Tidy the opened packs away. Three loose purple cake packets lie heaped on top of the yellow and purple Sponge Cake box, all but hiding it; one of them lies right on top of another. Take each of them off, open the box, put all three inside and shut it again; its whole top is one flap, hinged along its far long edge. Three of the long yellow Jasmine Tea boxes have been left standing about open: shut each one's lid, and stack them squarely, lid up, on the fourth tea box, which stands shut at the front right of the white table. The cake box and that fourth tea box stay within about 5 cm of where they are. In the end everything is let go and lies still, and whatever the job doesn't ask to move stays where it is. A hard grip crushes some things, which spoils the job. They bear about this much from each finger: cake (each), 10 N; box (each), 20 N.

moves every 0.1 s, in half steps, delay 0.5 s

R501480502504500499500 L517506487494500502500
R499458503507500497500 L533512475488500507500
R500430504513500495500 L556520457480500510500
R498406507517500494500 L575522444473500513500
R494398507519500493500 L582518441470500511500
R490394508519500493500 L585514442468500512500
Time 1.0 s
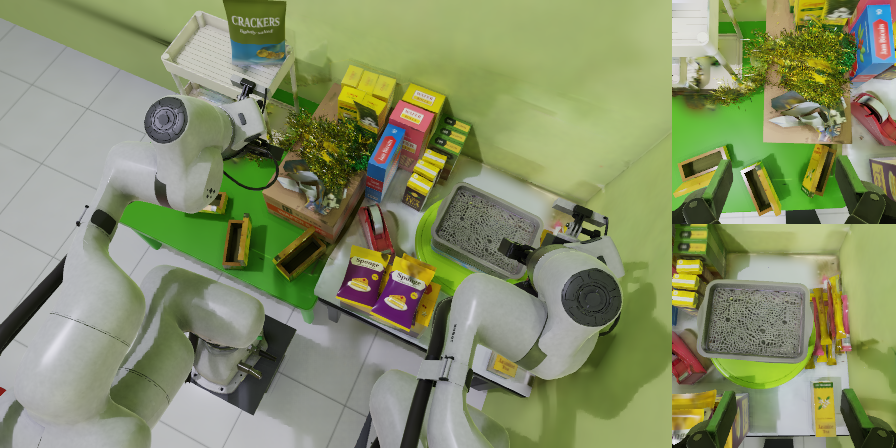C567 R600713321523587545591498458091e522673190 L462715386522587543590498457091e412673244

R488394507519500493500 L587512441468498512500
R488394507519500495500 L589512440466498513500
R489422504514500497500 L569506457474498510500
R490420506515500499500 L569506457474498510500
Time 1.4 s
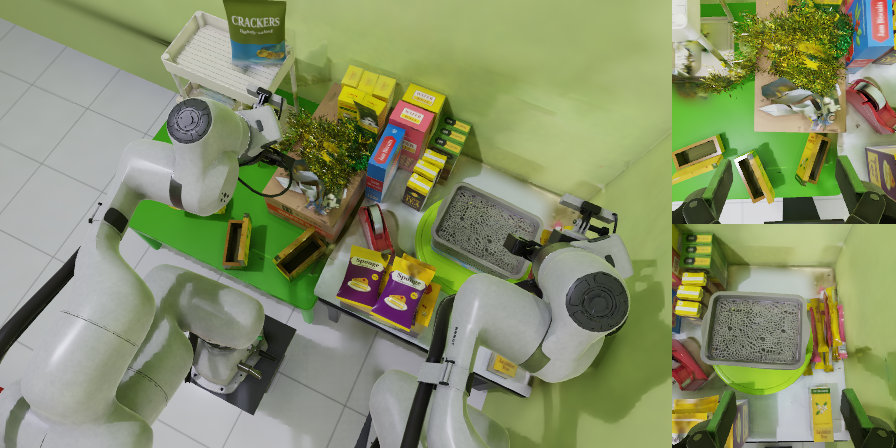C567 R601703322526583550590498457091e522674190 L470720379516592535590500457091e413671245

R490416506516500498500 L571508451471498509500
R490402508518500497500 L580510441468498512500
R490422506516502496500 L568506455476498509500
R490418508516502496500 L570506454476498509500
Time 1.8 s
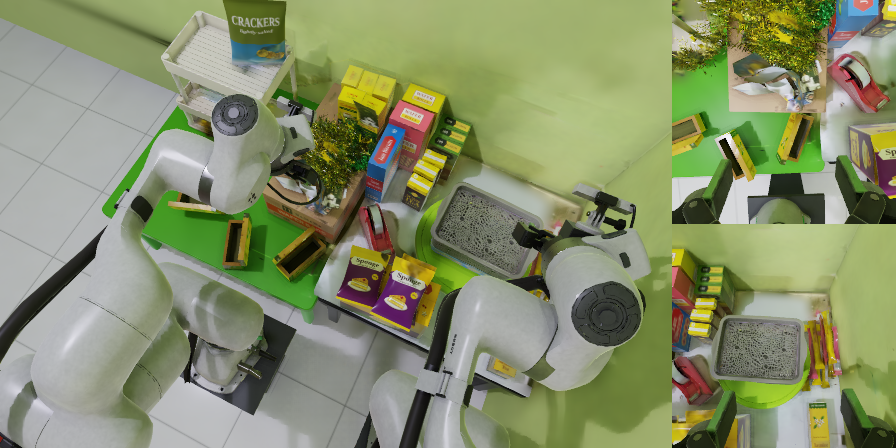C567 R600691323529577556590497458091e521676188 L479723371511596524590501457091e414666249

R490414508518502495500 L572508449476498509500
R491400510519500495500 L579512438474498510500
R493420509516500498500 L565506452479498508500
R493418509516500498500 L566508449483498506500
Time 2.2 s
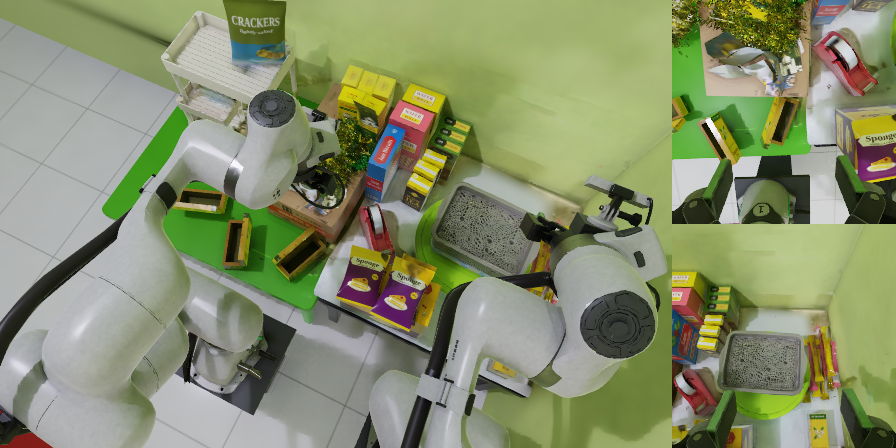C567 R600680324531573561591498458091e522676188 L487726365505599513590501457091e417661255

R494412513518500497500 L569510446482498505500
R495400515519500495500 L578514434482498505500
R495420515516500496500 L561508447487500505500
R495418515516500496500 L562510444489500504500
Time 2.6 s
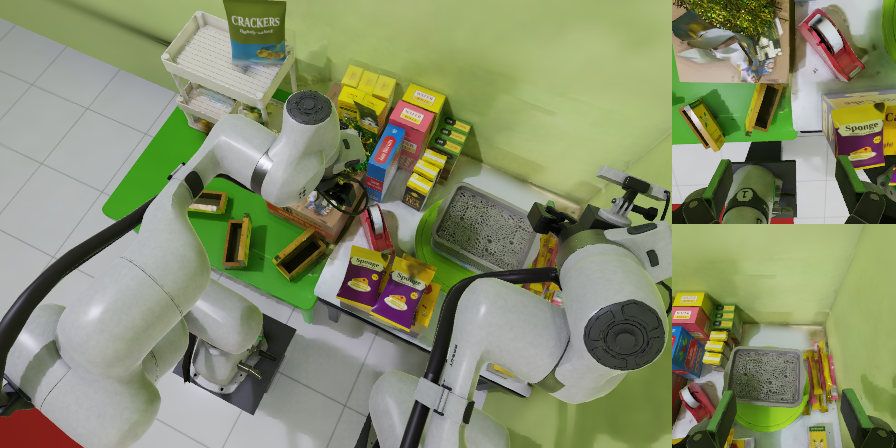C567 R600667324533566567590498457091e522676188 L497730357500600503590501456091e421656262

R496412519516502498500 L565512441491498504500
R496400519520502497500 L573516434490498502500
R498418518515500499500 L561510447492498501500
R498420518514500497500 L564512448
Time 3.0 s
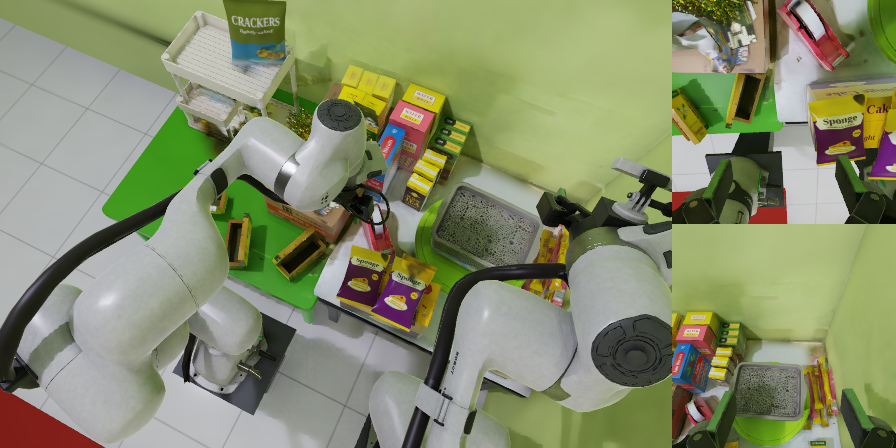C567 R599657324535561571590498457091e522676187 L505733351498600497590501456091e423653266

R498418518516500496500 L567516446499498498500
R496406519518500495500 L577522438
R496426517515500499500 L564516450
R498436516511500500500 L566518449502498495500
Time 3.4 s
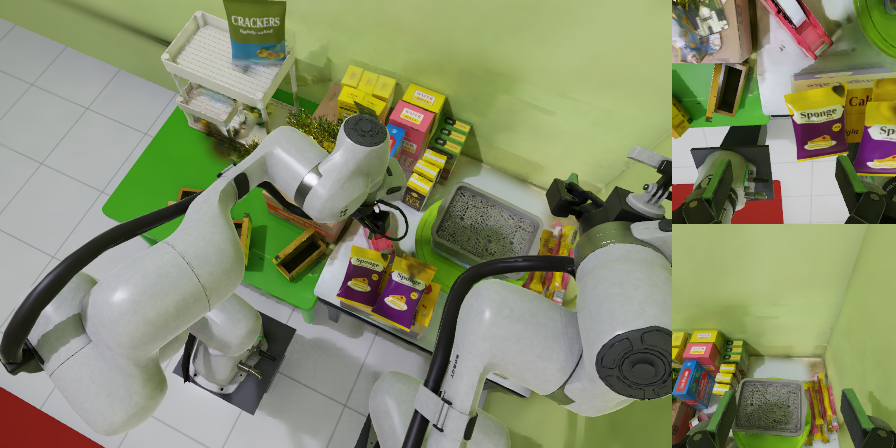C567 R599645325537553576590499457091e523675188 L513737342495600493590501456091e425652269

R499446515511500500500 L570520448504498494500
R499446515510500498500 L577524438504498494500
R497456514508500499500 L562518449502498495500
R496468512507500502500 L560518449502498495500
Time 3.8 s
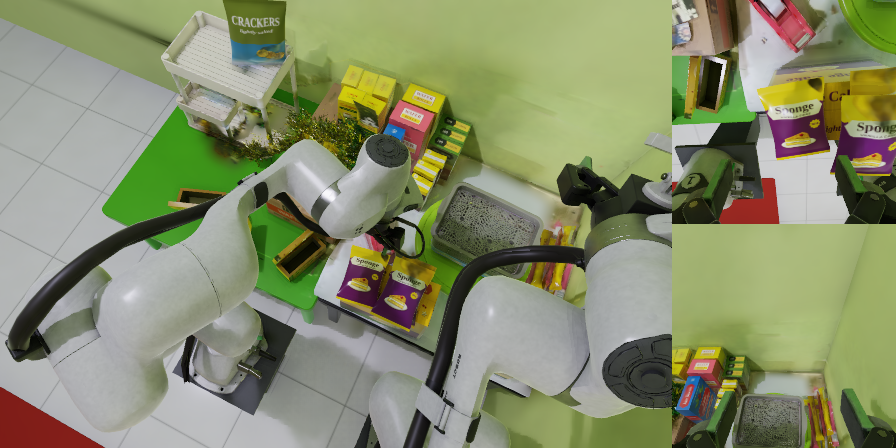C567 R599636326539548579590498456091e524674189 L520740336495600493589502455091e427651271

R498476511 L558514454502496493500
R497482510 L558514454502496493500
R497482510 L554512456502498495500
R497484510 L549510460
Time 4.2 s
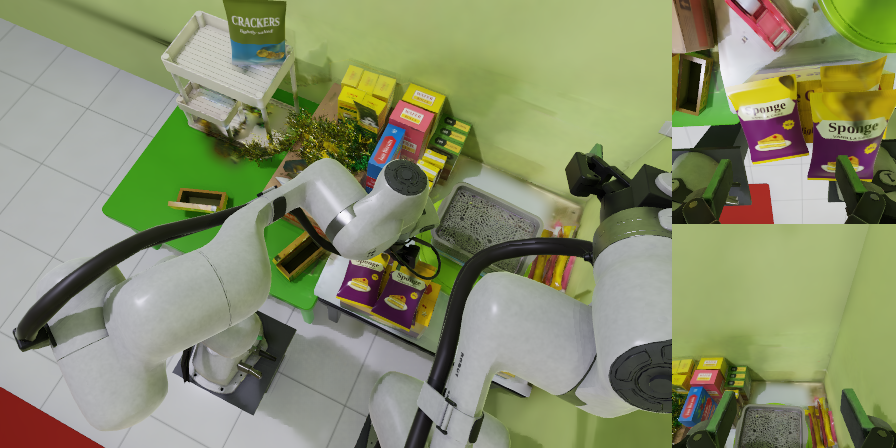C567 R599629326540544581590499456091e524672190 L529745327496600496589502455091e429650272

R499486509 L538504471
R498490507 L536502476
R500496504 L533500479
L533500479500496496500
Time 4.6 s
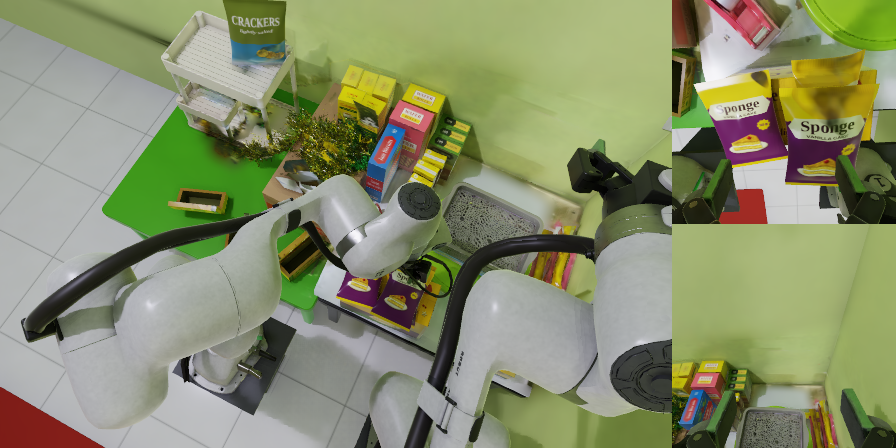C567 R599628327540543581590499456091e524672191 L533747323497600498589502455091e430650272

L532500477
L532500477
L530500478
L527498481
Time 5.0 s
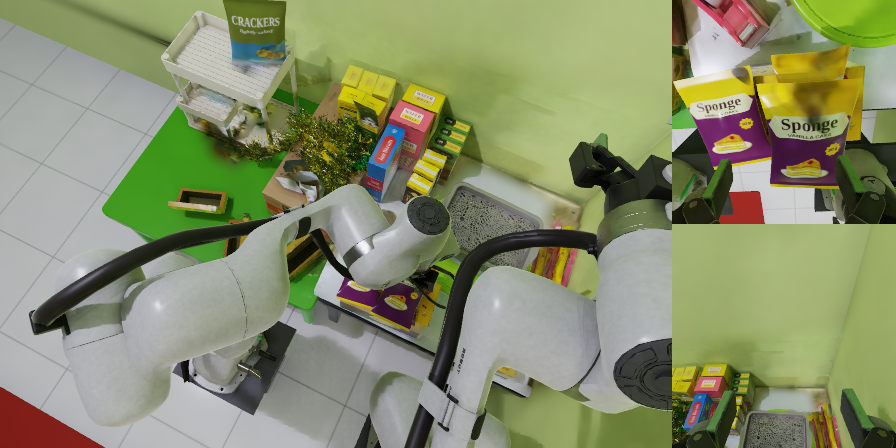C567 R598626328539543582590501456091e525671192 L537749319497600499589502455091e432649274

L525496486
L522496490
L519494493
L517494494
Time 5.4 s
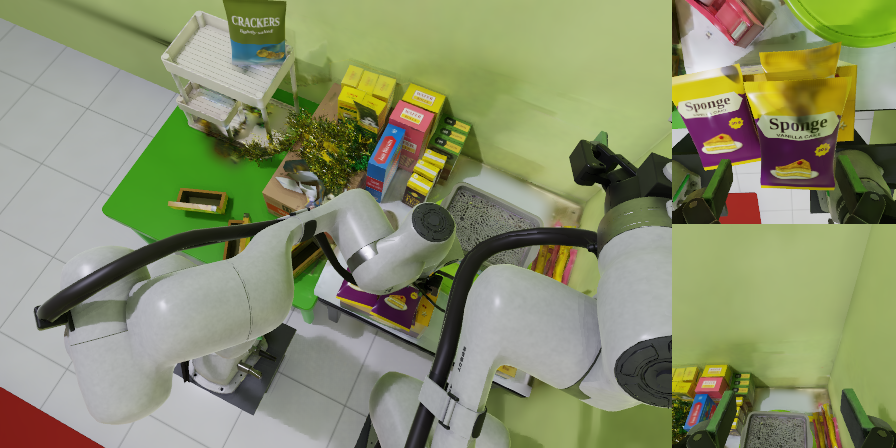C567 R598626328539543582590501456091e525670192 L539750317498600500590502455091e433649274

L517494494
L514494492
L510496494
L505498496
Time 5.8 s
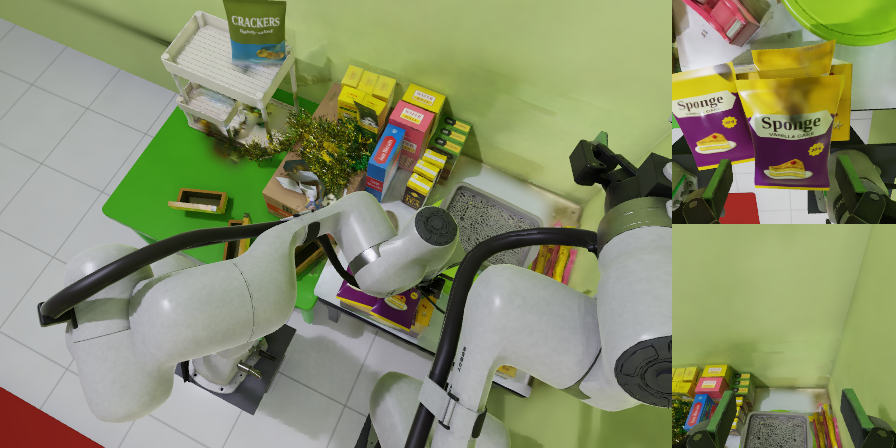C567 R598626328539543582590501456091e525670192 L540751316498600500590502456091e434649275

hold
hold
hold
hold
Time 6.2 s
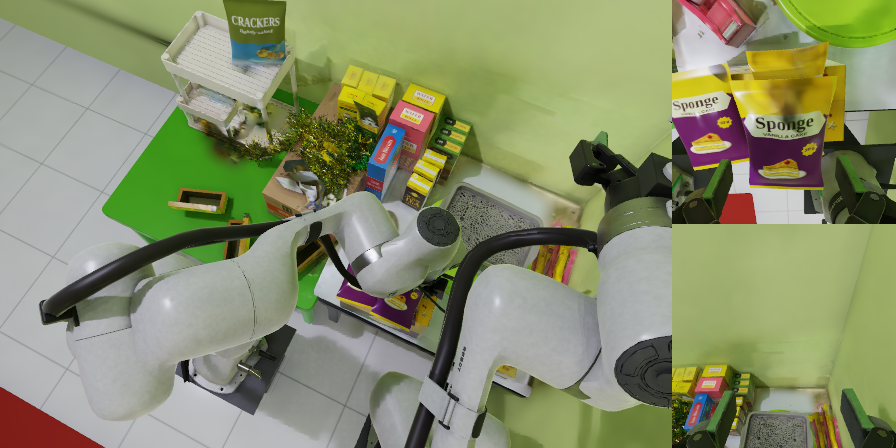C567 R598626328539543582590501456091e525670192 L542750315499600500590501456091e434649275

hold
L500518500
L500536500
L498554501
L497566503
L493562505
L492554507
L493542509
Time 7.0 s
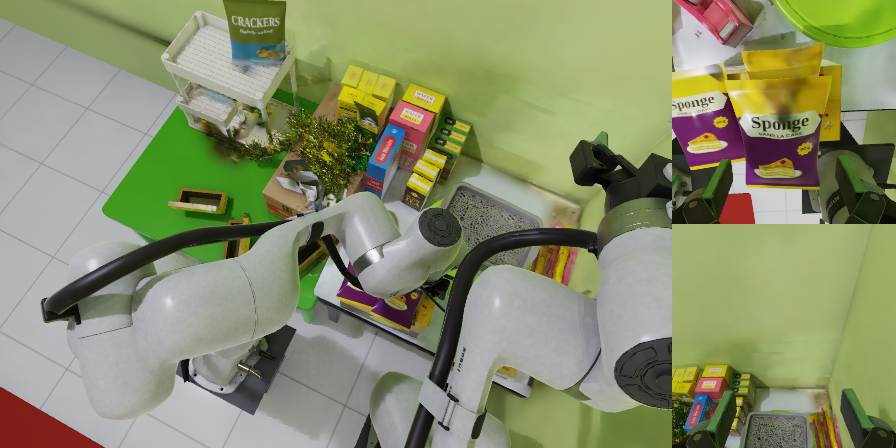C567 R598626328539542582590501456091e525670192 L543750315499600499590500456091e435649276

L492532512
L492520514
L490514514
L490508514504500500474
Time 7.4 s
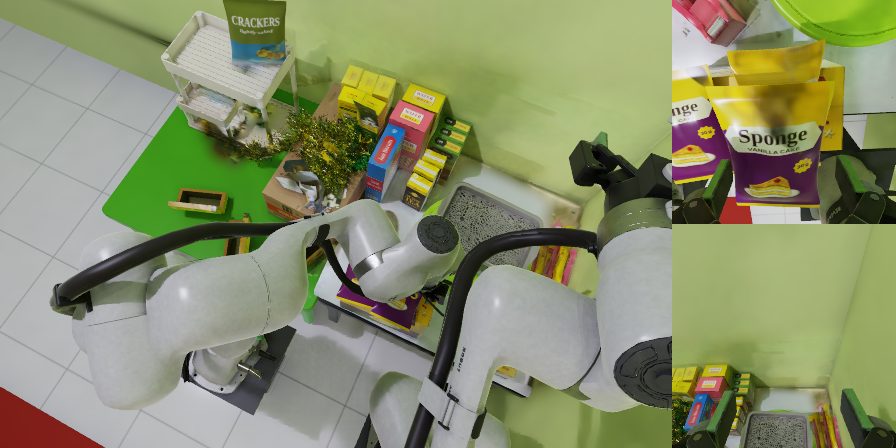C567 R598626328539543582590501456091e525671192 L544759314500600498590499456091e438648279

L489508515506500500474
L489506515504500500477
L488506513504500500488
L488506513
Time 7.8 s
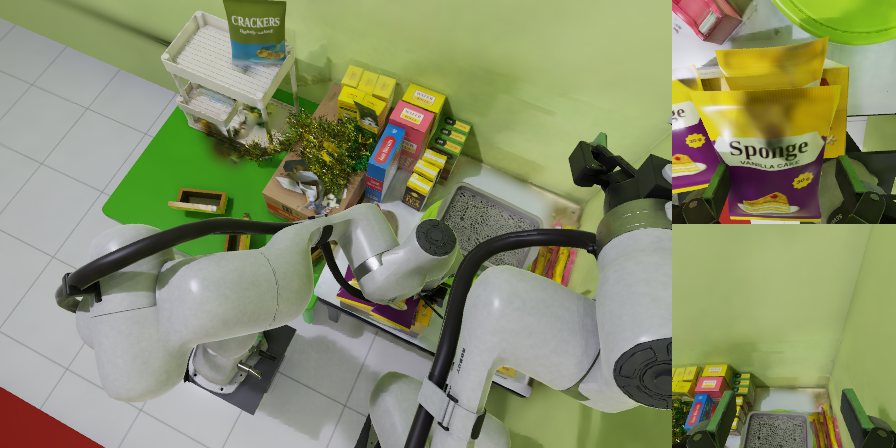C567 R598626328539542582590501456091e525671192 L544762313500600497590499456091e439647281

L487506511
L490502508
L492500507
L495498504
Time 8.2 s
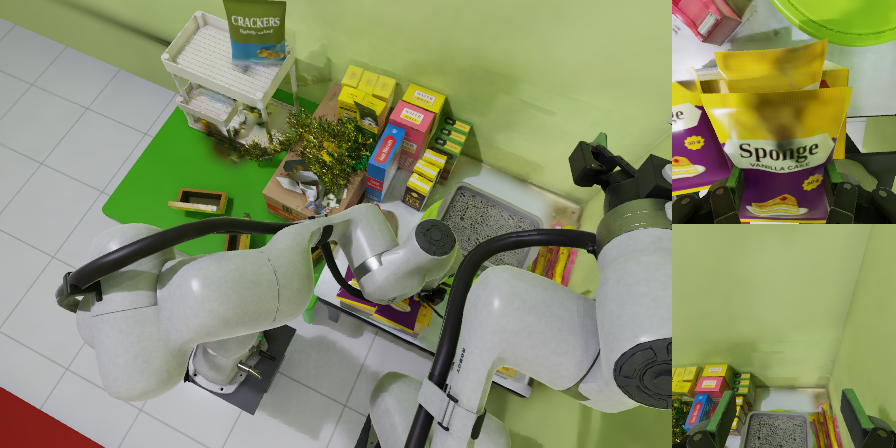C567 R598626328539542582590501456091e525671192 L544762314500600497590499457065e439647281

hold
hold
hold
L504498499
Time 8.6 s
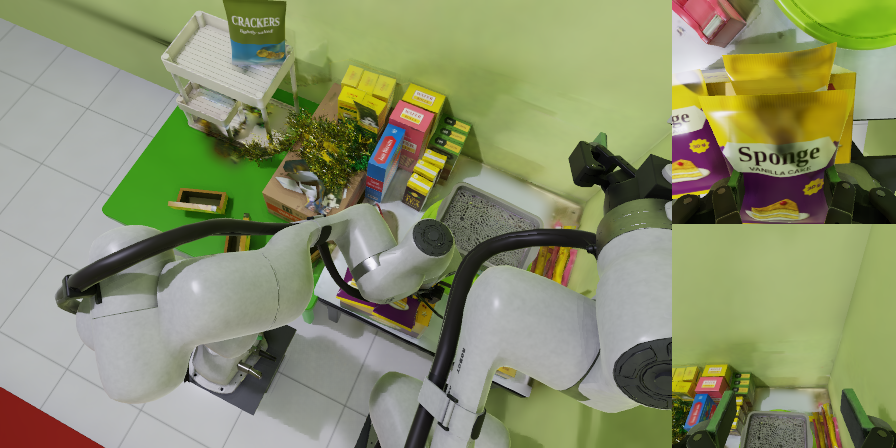C567 R598626328539542582590501456091e525671192 L543763315500600499590499457065e439647280

L504498499
L504484499
L504470499
L504452499
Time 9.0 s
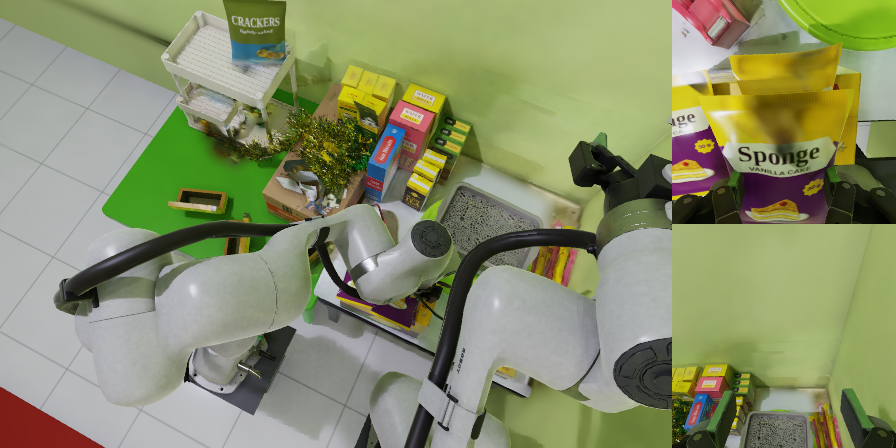C567 R598626328539542582590501456091e525671192 L542763315500600500590500457065e439648279

L503436497
L500428496
L500424494
L498444490
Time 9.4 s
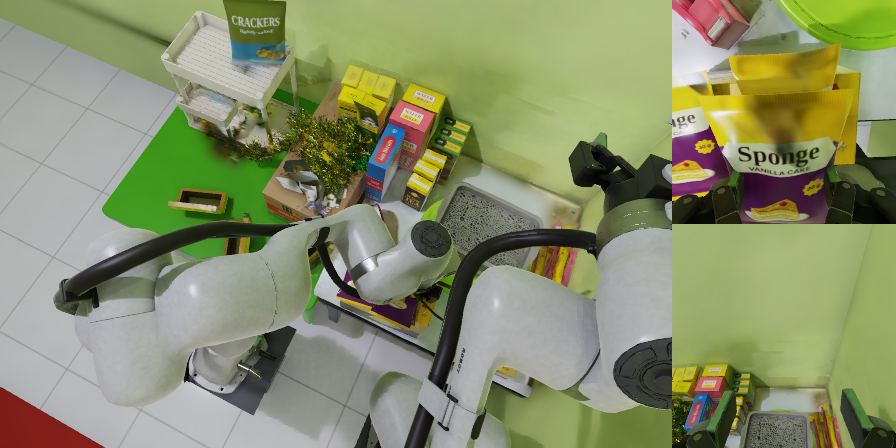C567 R598626328539542582590501456091e525671192 L542763315500600500590500456065e438648279

L499462487
L499478485494500502500
L499486485493500503500
L499488485493500503500
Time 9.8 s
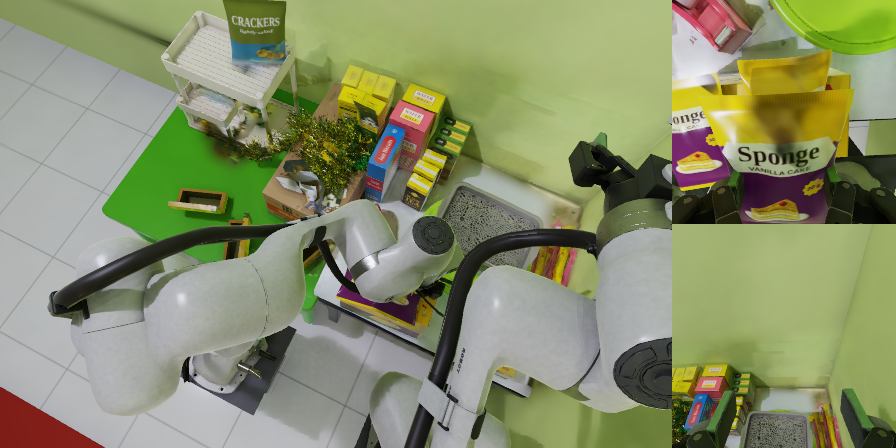C567 R598626328539542582590501456091e525671192 L543756316501600502590500456065e436648276

L499488485493500503500
L501490487494500502500
L505494490
L503498492
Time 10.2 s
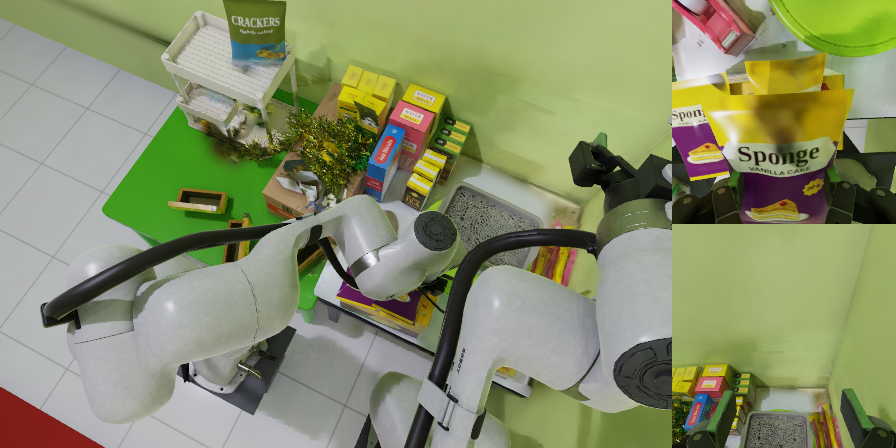C567 R598626328539542582590501456091e525671192 L543752317501600503590500456065e434649274

L502502495
L503504497
L503504497
L504502499
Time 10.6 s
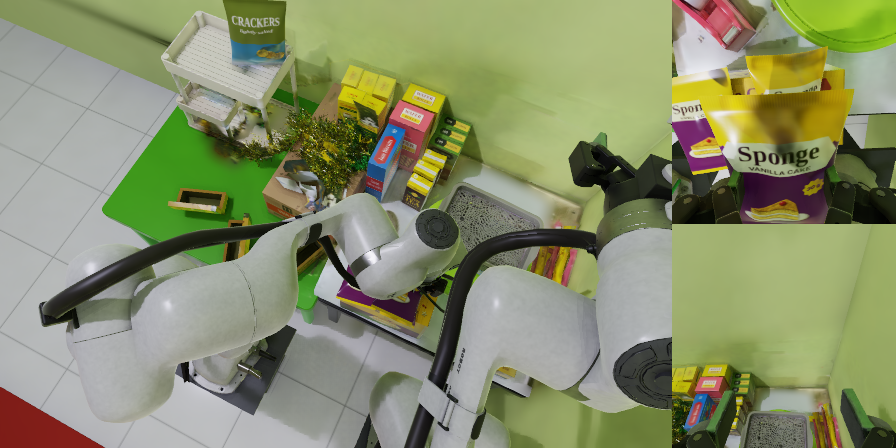C567 R598626328539542582590501456091e525671192 L542750316500600501590501456065e434649275

hold
hold
hold
hold
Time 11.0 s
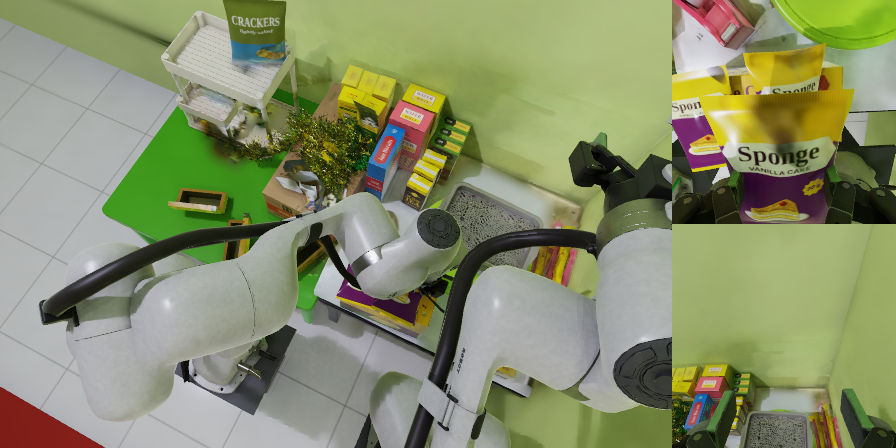C567 R598626328539542582590501456091e525671192 L542750315500600500590501456065e434649275

hold
L522500490
L542500480
L567502468
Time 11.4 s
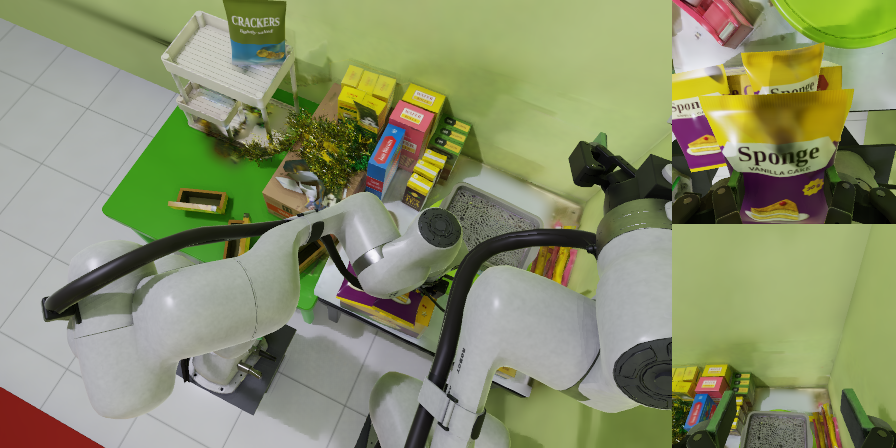C567 R598626328539542582590501456091e525671192 L543750315499600500590500456065e435649276

L584504462
L596506465503498501500
L578506481
L583506481
L586506480
L597506474
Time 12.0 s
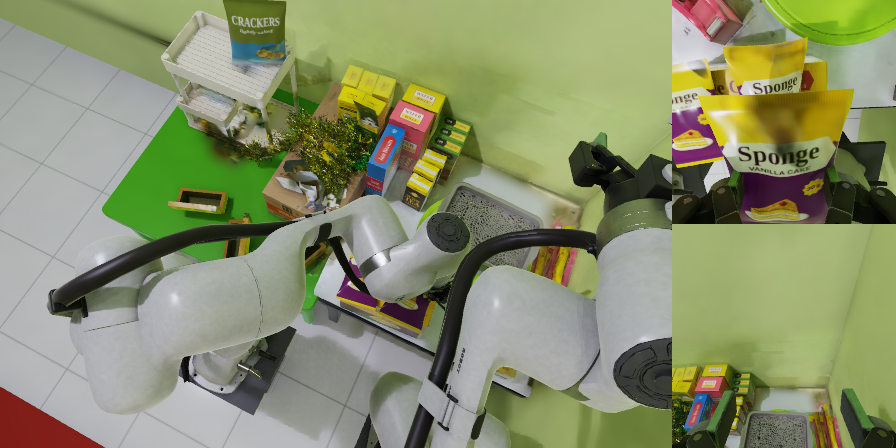C567 R598626328539542582590501456091e525671192 L547750311500600499590499457065e437648278

L585506476501500497500
L588512473
L592520471499498498500
L599526467
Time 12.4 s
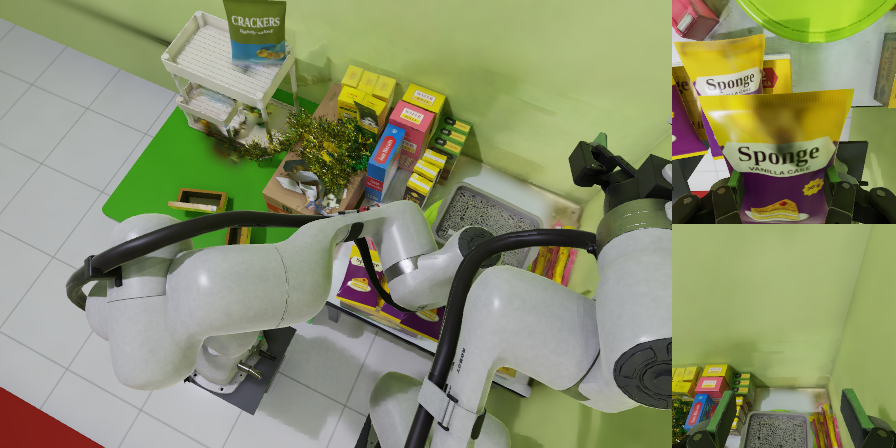C567 R598626328539542582590501456091e525671192 L557750305499600499591500458065e445647286

L584524468
L568548472
L550570479
L543586484
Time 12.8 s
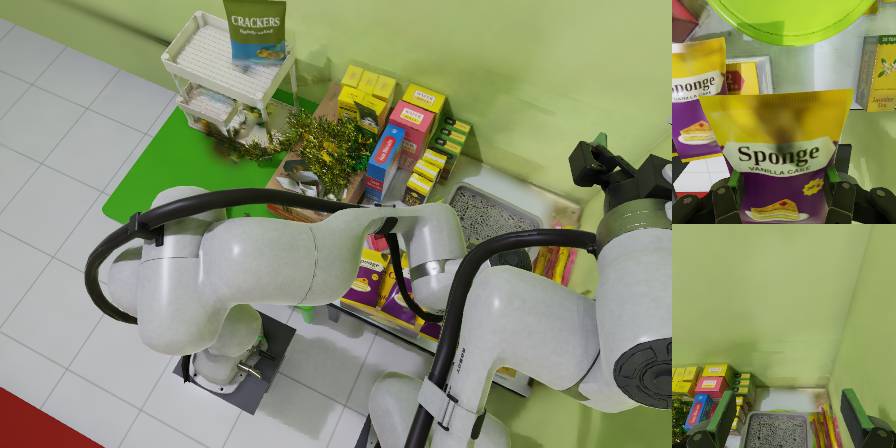C567 R598626328539542582590501456091e525671192 L569751301498600501591502459065e455648298

L535570486
L528574489
L523578493502502495500
L520586497503502492500
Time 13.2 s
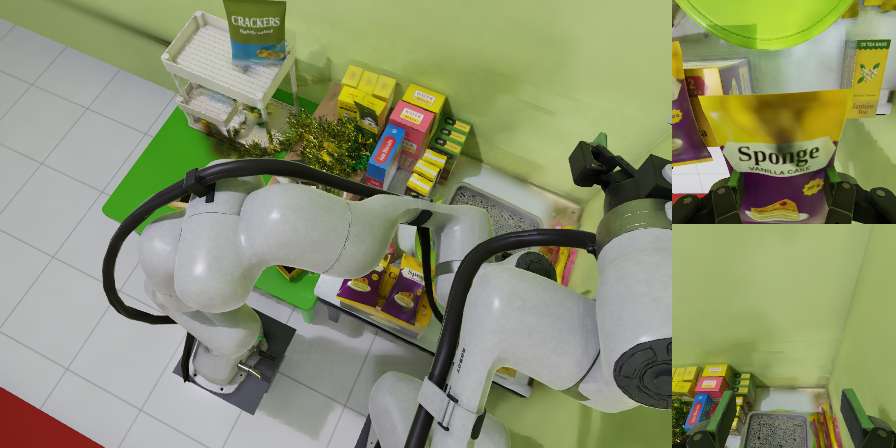C567 R598626328539542582590501456091e525671192 L578756297498600499592502460065e465651310

L516574496503502492500
L510580494504504494500
L509584495504504494500
L507592495504504494500
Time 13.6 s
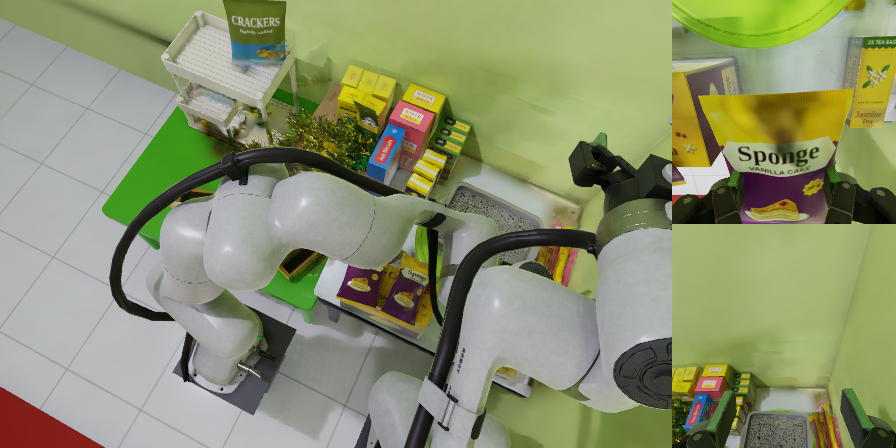C567 R598626328539542582590501456091e525671192 L580767296497600498592502460065e472655317

L507576495504504494500
L507580495503504492500
L509580495503504492500
L509580495503504492500
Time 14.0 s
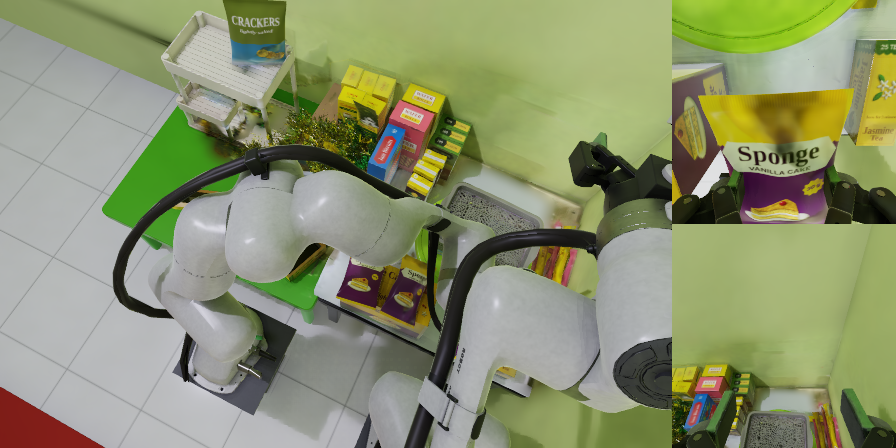C567 R598626328539542582590501456091e525671192 L581780296497600498592502461065e478660321

L506570493503504492500
L507560491503504492500
L508548493503504492500
L508536493503506492500
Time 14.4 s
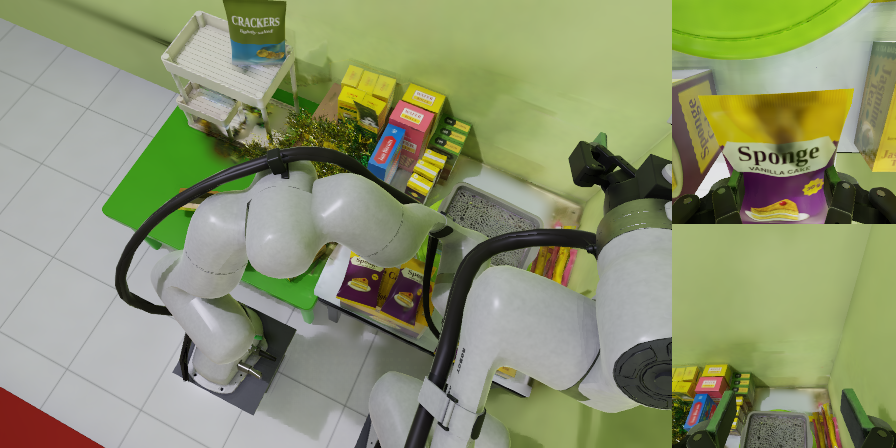C567 R598626328539542582590501456091e525671192 L581792297497600498592502461065e484665323

L510528494503506492500
L512522493503504492500
L513512495503504492500
L512510493503504492500
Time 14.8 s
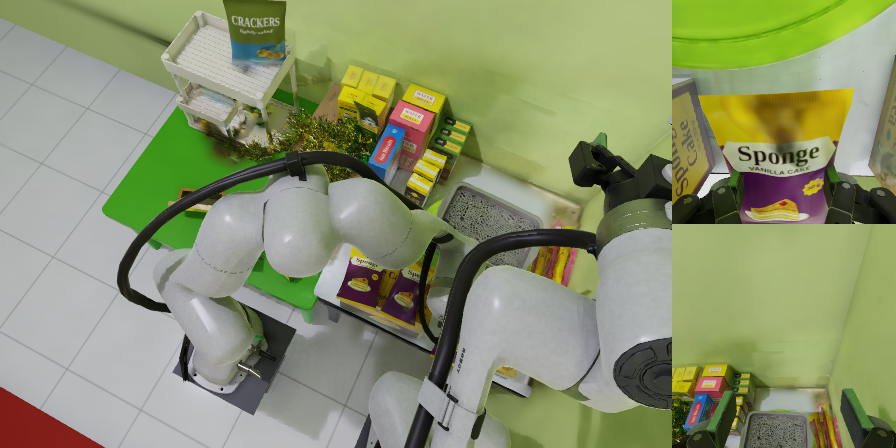C567 R598626328539542582590501456091e525671192 L581803296496600498592503462065e489669325

L515510494503506492500
L515514494503506492500
L515516494502504493500
L516510492502504493500
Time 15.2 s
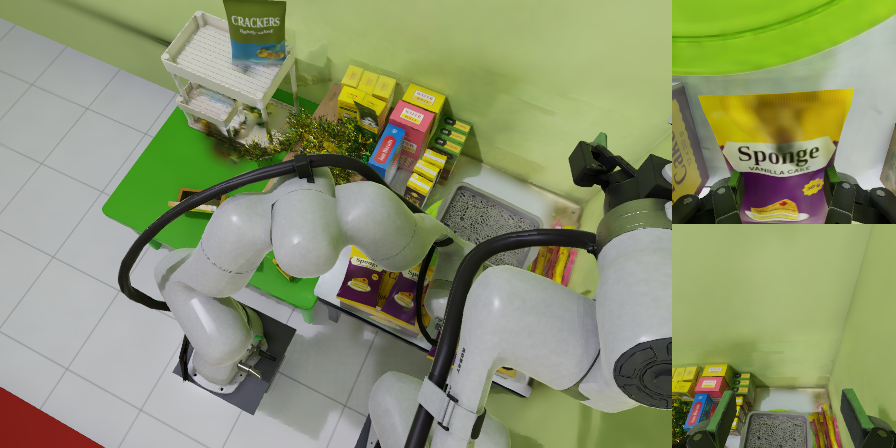C567 R598626328539542582590501456091e525671192 L580808296496600498592503461065e491672325

L517504494502504493500
L519500493503504492500
L517498494503506492500
L517498494503506492500
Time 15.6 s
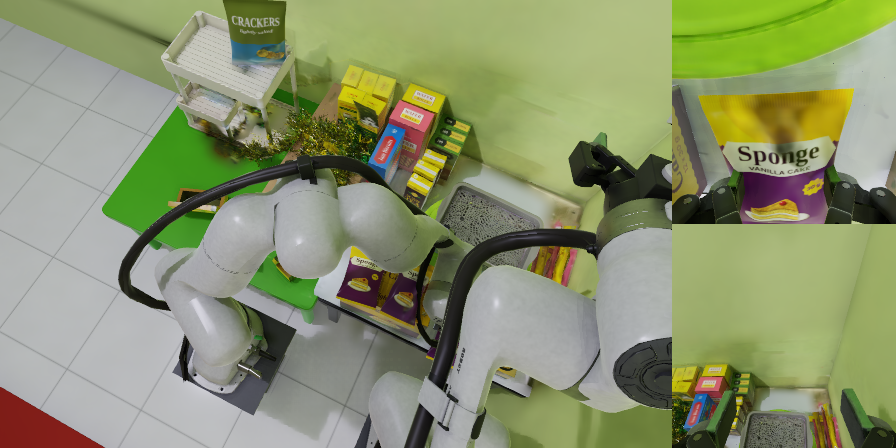C567 R598626328539542582590501456091e525671192 L580809296496600499592503461065e492672325

L515498494502506493500
L512498493502504493500
L507498497
hold
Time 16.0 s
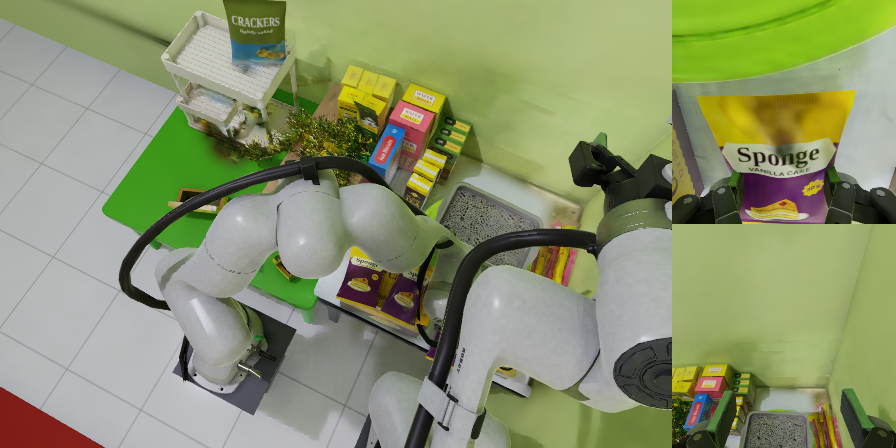C567 R598626328539542582590501456091e525671192 L580811296496600499592503462065e492673325

hold
hold
hold
hold
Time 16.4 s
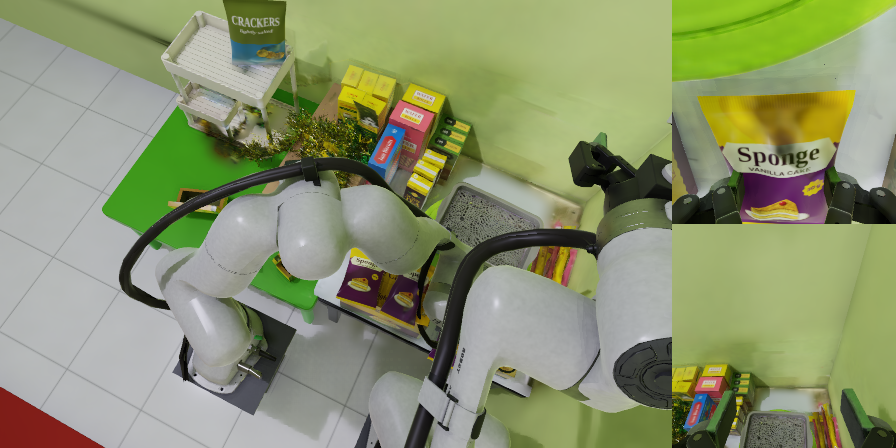C567 R598626328539542582590501456091e525671192 L582810296499600499591501460065e493673325

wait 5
L496500500500500500527
L497500499500500500527
L497498499500500500523
L498498501500500500513
hold
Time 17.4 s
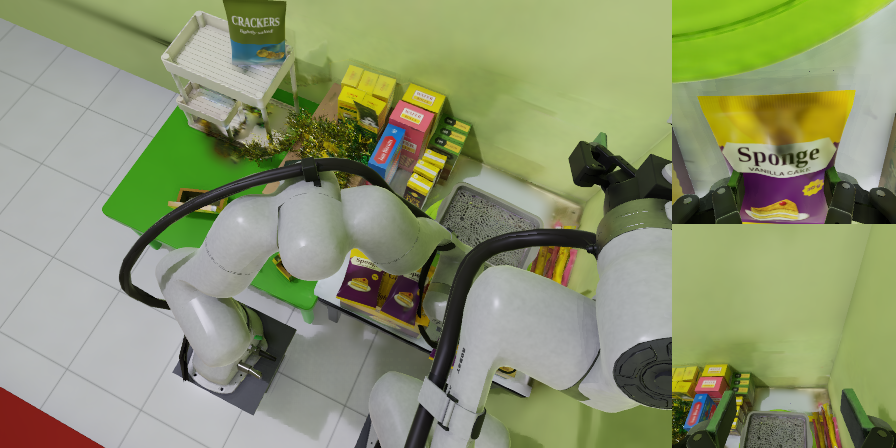C567 R598626328539542582590501456091e525671192 L582810296500600500591500459065e493673325

hold
hold
hold
hold
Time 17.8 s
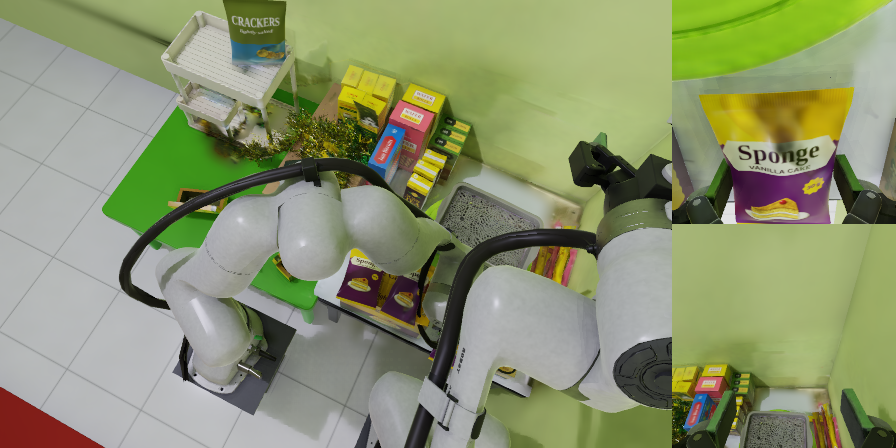C567 R598626328539542582590501456091e525671192 L582811295500600500591500459091e493673324

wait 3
L498474501
L498452501
L498414501
L493386498
L485358501
L479342502500502506500
L475334503500504506500
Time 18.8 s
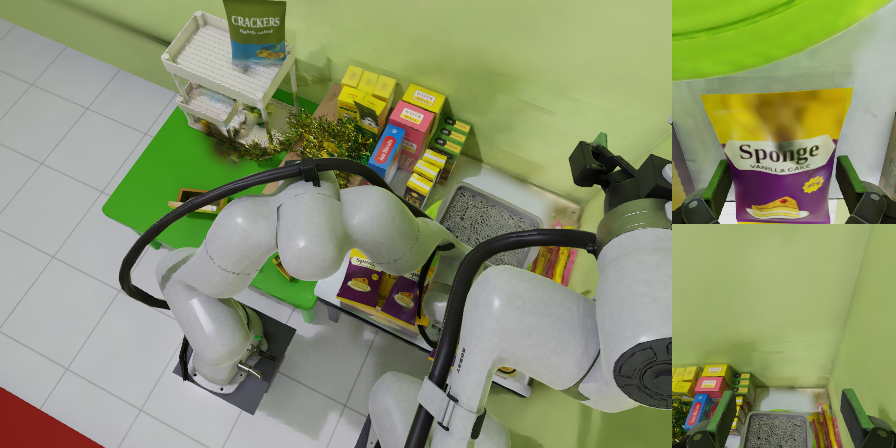C567 R598626328539542582590501456091e525671192 L583809296500600500591500459091e492672324

L475334503500504506500
L459340509500504506500
L444346517498504507500
L425386527498502507500
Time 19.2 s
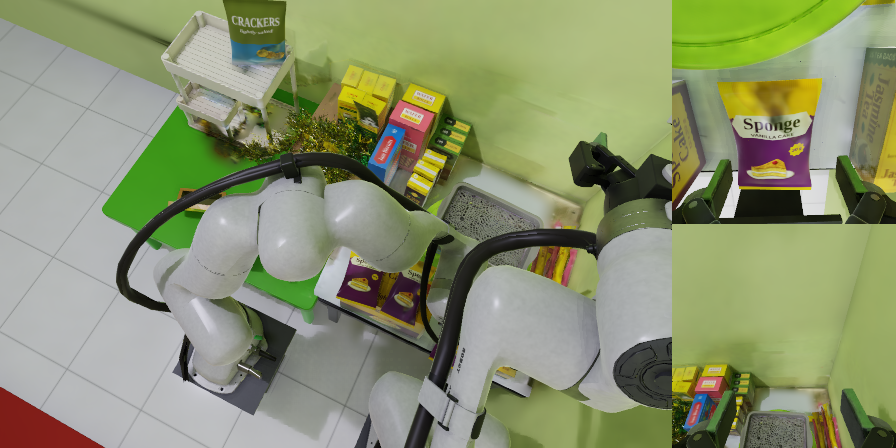C567 R598626328539542582590501456091e525671192 L584791296503600499592497461091e484664321

L410424534498502505500
L398458537
L416478526
L416488526500502504500
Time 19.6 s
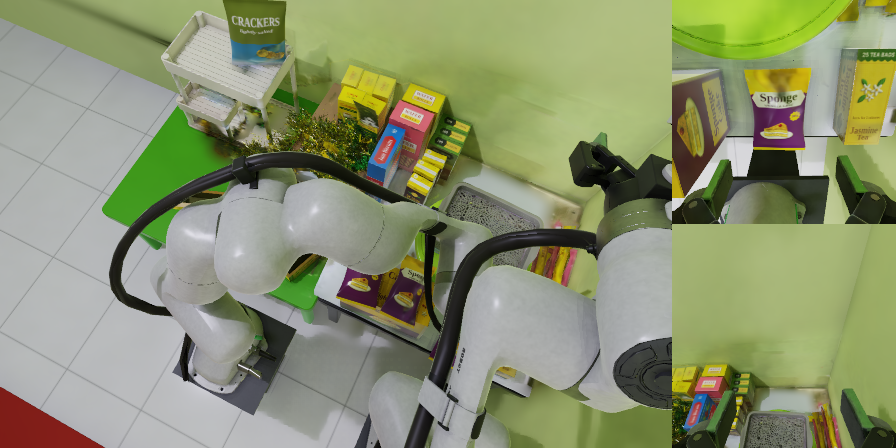C567 R598626328539542582590501456091e525671192 L582767297502600500592498462091e471654313

L416494526
L409496531497500503500
L426494524
L425494527
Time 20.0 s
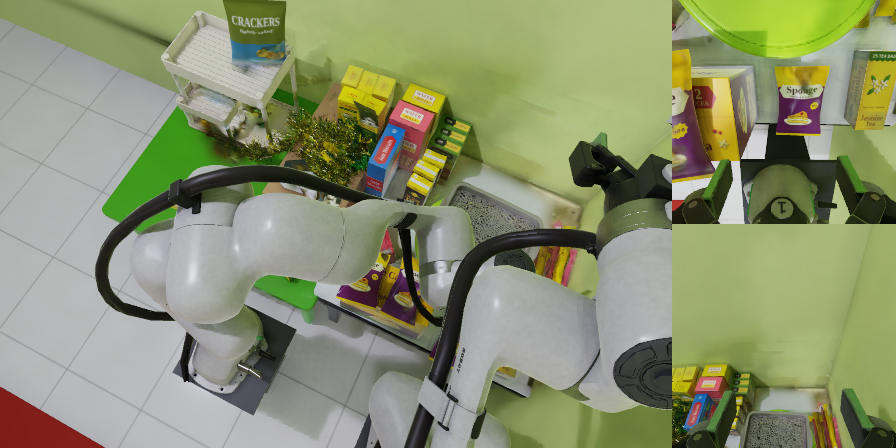C567 R598626328539542582590501456091e525671192 L571758303501600500593499463091e458648302

L424494525497502499500
L416494526
L432494518
L428494514497504497500
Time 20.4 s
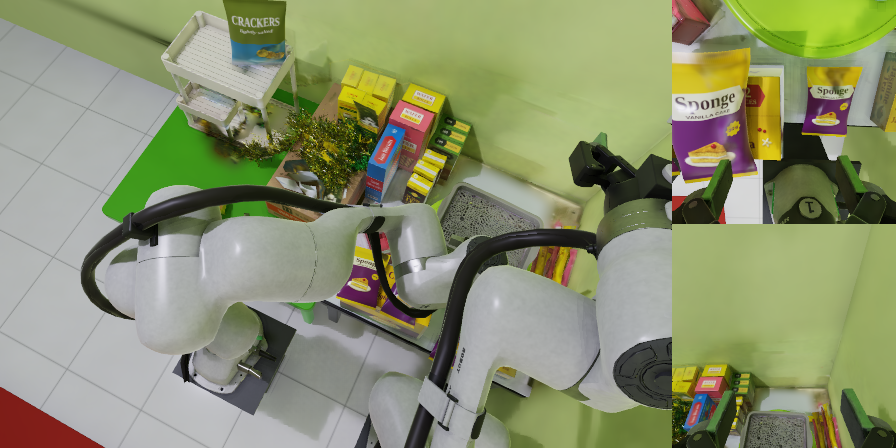C567 R598626328539542582590501456091e525671192 L560759308499600501594501465091e450647294

L426494513495504498500
L418496516495504498500
L433496510496504500500
L435496508494504500500
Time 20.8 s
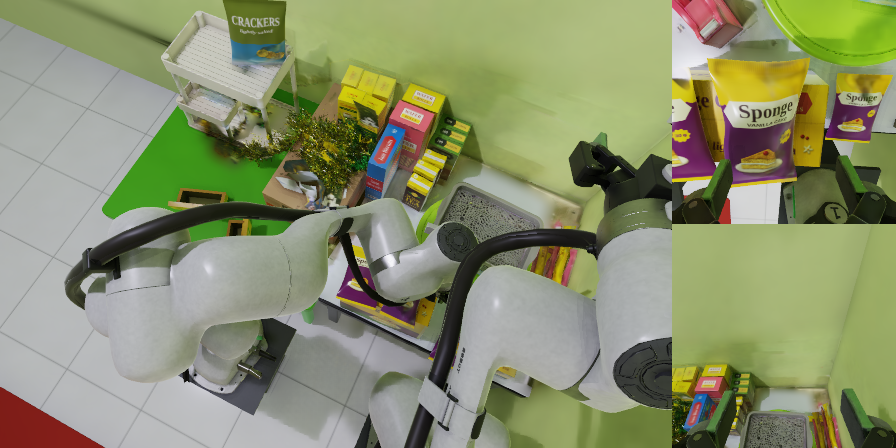C567 R598626328539542582590501456091e525671192 L549759315499600501595502468091e442647286

L439496502494504500500
L442496501492506501500
L447496497492506501500
L457494493491506499500
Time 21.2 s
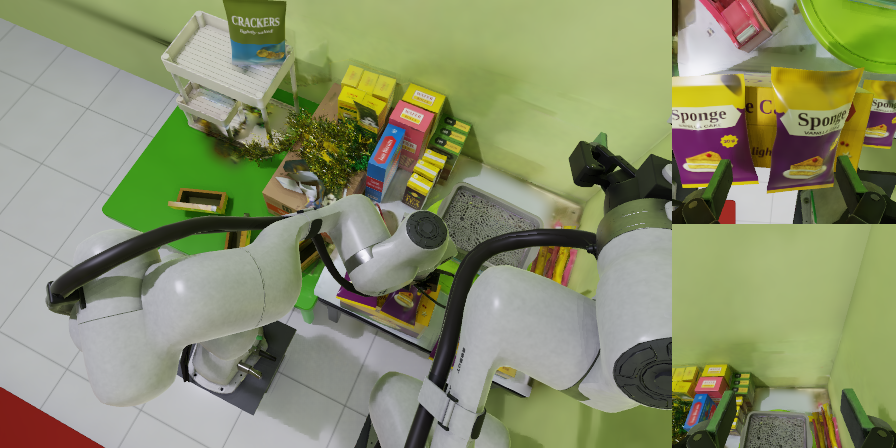C567 R598626328539542582590501456091e525671192 L537759322500600503595501470091e434648278

L473494485491506499500
L480494480491508499500
L483494479492508501500
L484496480490508502500
